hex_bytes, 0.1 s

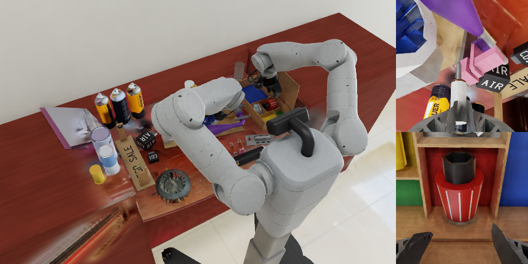R 358 1078 1159, 31 94 15, -46 0 89, 53. L -29 954 897, -49 80 35, -41 14 -90, 11. Camera 1178, 0 76 65, 100 0 0

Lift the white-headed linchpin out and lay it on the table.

8008008008008008005B291184789D814957766FFF
